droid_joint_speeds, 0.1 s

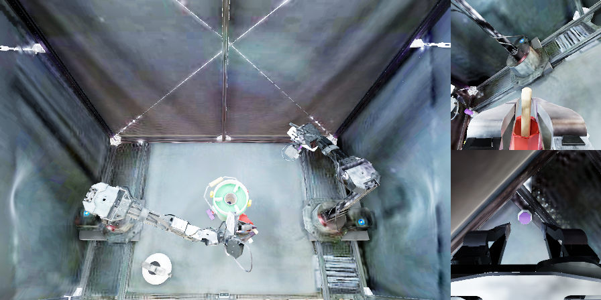R joints -70 3 25 -15 56 -109, 358 -387 101, 19 -17 -97, -67 -74 0, 44. L joints -17 11 10 80 23 -50, -86 -105 253, 13 -92 -38, -80 13 -58, 12. Camera -248 10 1228, 45 -1 -89, 0 -100 1

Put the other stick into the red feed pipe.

[0.00, 0.00, 0.00, 0.00, 0.00, 0.00, 0.29, -0.04, 0.02, -0.01, 0.05, 0.08, -0.06, 0.57]
